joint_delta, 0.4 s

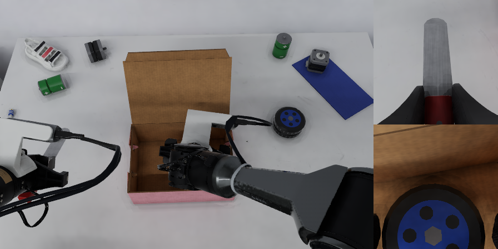R joints 57 116 -73 -40 45 92, 311 -7 36, 49 -8 -87, -16 -99 0, 83. L joints -9 50 -35 1 42 -2, 233 268 167, 60 -5 -80, -14 -99 -4, 20. Camera 5 1 706, 49 2 -87, 1 -100 -2

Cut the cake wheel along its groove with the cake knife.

R511427468559587423501 L500500500500500500480
